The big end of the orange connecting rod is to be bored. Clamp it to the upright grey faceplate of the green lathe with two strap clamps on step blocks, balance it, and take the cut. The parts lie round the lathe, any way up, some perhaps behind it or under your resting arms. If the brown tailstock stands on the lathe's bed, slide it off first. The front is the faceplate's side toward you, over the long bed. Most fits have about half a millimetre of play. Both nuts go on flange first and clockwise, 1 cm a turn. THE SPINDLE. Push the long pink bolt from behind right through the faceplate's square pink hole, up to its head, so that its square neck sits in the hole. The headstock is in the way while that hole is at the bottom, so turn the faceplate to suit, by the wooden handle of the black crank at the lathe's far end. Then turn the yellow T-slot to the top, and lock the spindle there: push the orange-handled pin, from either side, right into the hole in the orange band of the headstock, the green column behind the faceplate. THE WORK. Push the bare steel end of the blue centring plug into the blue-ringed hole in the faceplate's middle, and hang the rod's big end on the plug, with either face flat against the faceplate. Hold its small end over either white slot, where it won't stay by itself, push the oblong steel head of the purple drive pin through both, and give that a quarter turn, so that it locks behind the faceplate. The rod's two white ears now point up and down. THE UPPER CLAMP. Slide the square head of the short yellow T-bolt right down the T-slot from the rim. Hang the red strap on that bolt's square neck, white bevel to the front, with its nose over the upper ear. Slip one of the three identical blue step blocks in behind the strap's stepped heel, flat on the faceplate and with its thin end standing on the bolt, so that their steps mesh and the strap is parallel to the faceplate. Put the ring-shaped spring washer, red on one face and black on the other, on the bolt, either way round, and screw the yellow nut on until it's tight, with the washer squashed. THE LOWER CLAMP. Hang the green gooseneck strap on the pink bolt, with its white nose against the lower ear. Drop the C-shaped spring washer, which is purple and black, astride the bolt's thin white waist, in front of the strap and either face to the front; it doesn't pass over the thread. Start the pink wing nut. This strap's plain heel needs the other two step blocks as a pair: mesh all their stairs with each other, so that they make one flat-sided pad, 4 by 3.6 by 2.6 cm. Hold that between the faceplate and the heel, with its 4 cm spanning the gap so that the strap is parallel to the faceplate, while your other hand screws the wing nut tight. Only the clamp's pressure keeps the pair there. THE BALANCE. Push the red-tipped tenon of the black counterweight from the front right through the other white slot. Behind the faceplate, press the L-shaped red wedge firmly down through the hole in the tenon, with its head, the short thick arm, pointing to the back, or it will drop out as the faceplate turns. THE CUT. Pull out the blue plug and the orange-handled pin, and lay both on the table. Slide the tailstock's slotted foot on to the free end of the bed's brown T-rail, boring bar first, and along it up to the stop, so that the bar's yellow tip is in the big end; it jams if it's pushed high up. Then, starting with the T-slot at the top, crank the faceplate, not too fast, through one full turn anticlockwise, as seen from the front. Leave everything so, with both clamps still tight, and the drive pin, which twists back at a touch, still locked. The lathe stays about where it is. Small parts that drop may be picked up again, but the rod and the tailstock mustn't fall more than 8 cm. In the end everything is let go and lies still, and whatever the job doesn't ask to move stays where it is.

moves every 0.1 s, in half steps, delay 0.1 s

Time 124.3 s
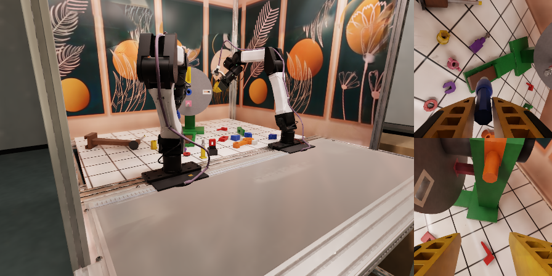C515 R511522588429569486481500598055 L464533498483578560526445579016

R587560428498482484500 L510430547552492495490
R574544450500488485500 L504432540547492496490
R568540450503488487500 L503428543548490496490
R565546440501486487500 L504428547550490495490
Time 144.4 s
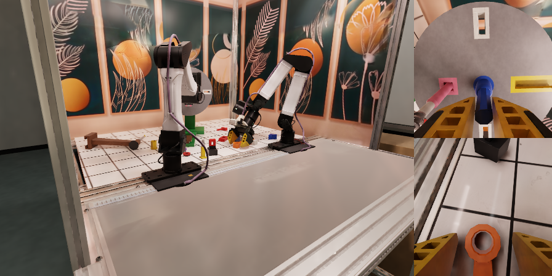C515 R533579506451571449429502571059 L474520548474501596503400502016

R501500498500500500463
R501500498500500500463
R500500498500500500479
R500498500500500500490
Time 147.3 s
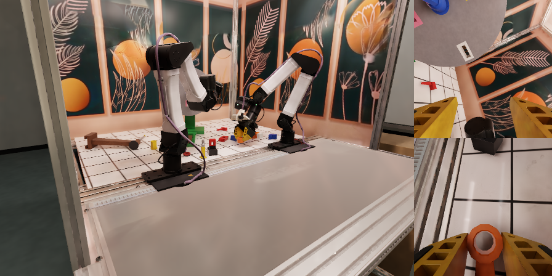C515 R538573509456575450437515576034 L507517526511487599540410484056

R498464507483508498490 L571536461504524540500
R498464507484508500490 L563536463503520536500
R501464506481510497490 L571532480503522536500
R506464509478514493490 L575532495503520536500
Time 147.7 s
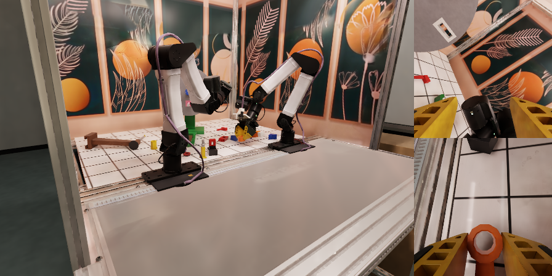C515 R540572511457574449441520579034 L517517522524485596550417475056

R511458512472520489490 L560528499501516529500
R514456515467526486490 L540514496503512518500
R516454514461530483490 L518508491503506512500
R516454514458534480490 L513510493500504508500
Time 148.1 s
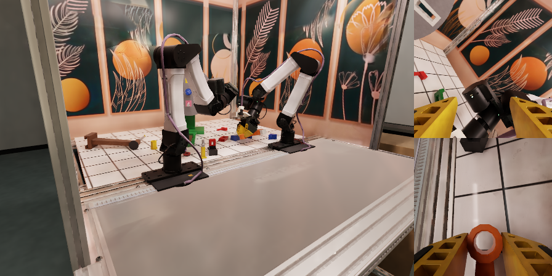C515 R542570514456573448452529583034 L524520523532487594557423470056

R512450514454536481490 L511514493498502507500
R508448516454536481490 L511514493498502507500
R502442522454540481490 L509514496497502505500
R497438528454542481490 L503514497
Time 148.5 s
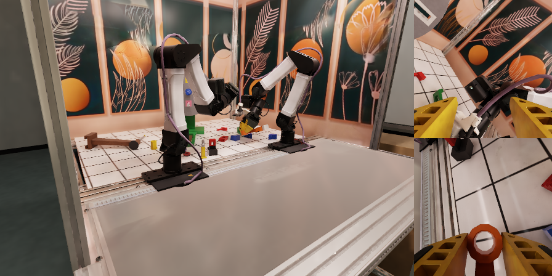C515 R544566519453571447471545585034 L525520522533486593557424469056

R488432534456544482490 L500512500
R481430540456546482490 L500510498
R476430541458546482490 L500510498
R470430545460548479490 L500510498
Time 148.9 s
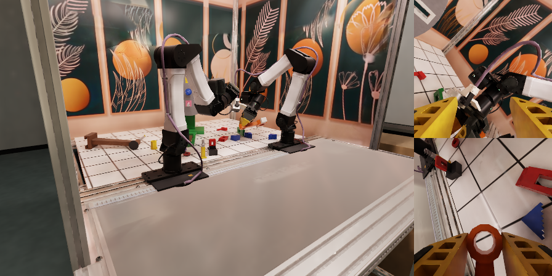C515 R541560527448569449493556583034 L526520522533487593558425469056

R469434539459548477490 L498508499
R468438535457548476490 L498508500
R469446531456548472490 L498508500
R470452528455548470490 L498508500
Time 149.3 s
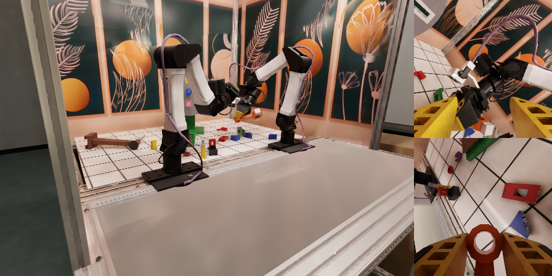C515 R536553535444568453516564575034 L526520522533487593558425469056

R472456526457546470490 L498508500
R473460523457546470490 L498508500
R473466517459544467490 L498506500
R474470513459542467490 L500504500
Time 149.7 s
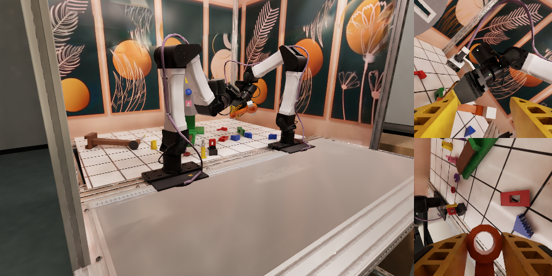C515 R530548541442568455539571559034 L526521522533487593558425469056

R475474508459542467490
R477478508461540467490
R485482504466532474490
R486482502469528477490
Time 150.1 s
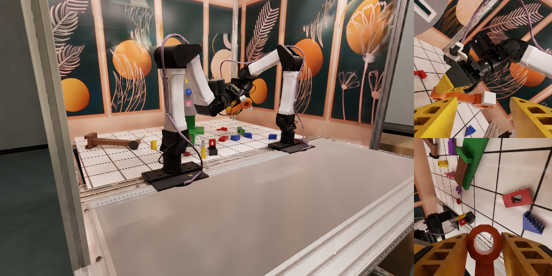C515 R525546544444570456559571537034 L526521522533487593558425469056

R487484499472528478490
R485482500472526478490
R484482500471526476490
R482484503471528476490
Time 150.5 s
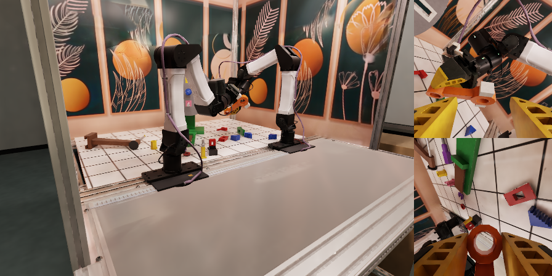C515 R524545545445571456568569525034 L526521522533488593558425469056

R485486500471528476490
R491486498477520483490
R497486497482512488490
R499486496486506493490
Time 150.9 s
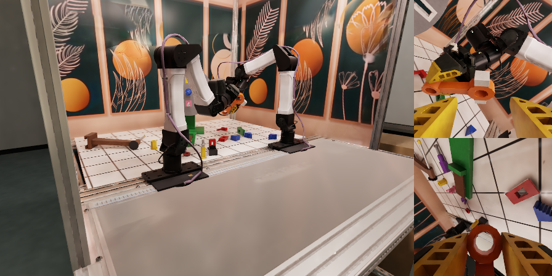C515 R521545546446572456576564511034 L526521522533488593559425469056

R499486496488504495490
R499486494489502497490
R499486496491502496490
R500488494491502498490
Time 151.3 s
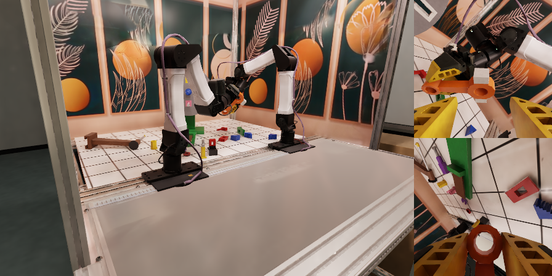C515 R521545546447572456578562508034 L526521522533488593559425469056

R500492494494500500490
R500494494
R499494496
R498494499
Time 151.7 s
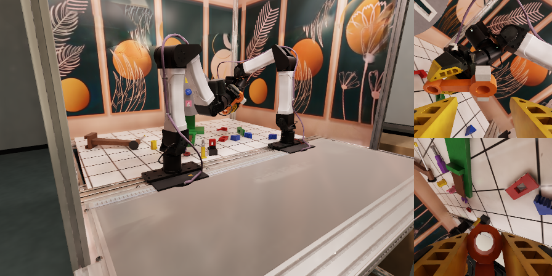C515 R522544545448572454579561507034 L526521522533488593559425469056

R498496499
R498498499
hold
hold
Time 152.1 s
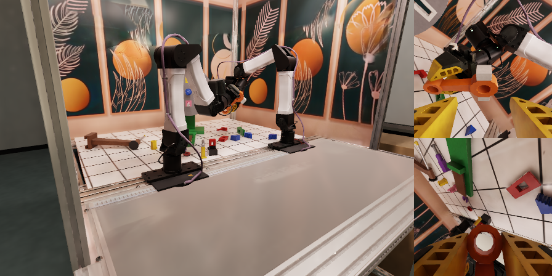C515 R521544545448571454579562506034 L526521522533488593559425469056

hold
hold
L501498506
L503496512
L504496517
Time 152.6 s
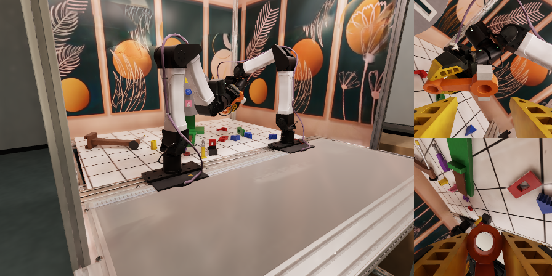C515 R521543545447571453578562506034 L526522522533488594559425470056

L504490522500498500500
L504482524
L504478524
L505482526
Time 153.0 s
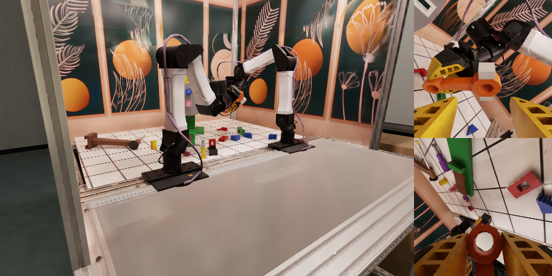C515 R521543545447571453578562506034 L527522524534490594559425470056

L503486526
L501486529
L499484529502498500500
L501480529
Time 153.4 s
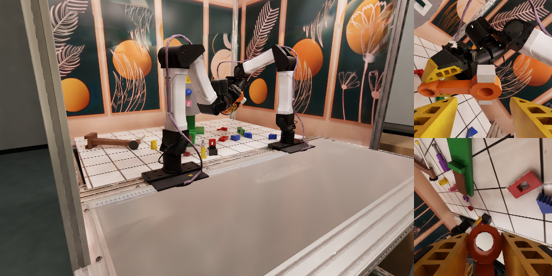C515 R521543545447571453578562506034 L528522526533490594560425471056

L501482529
L500484523
L498486523
L500486525
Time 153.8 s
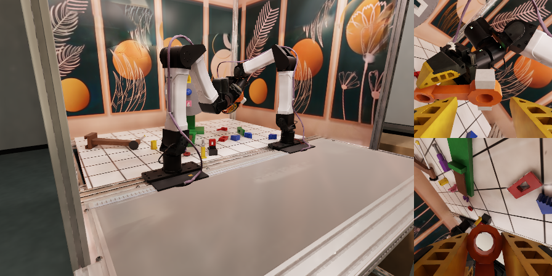C515 R521543545447571453578562506034 L529521529533490594560425471056

L501484529
L501484529
L501484527
L501482527
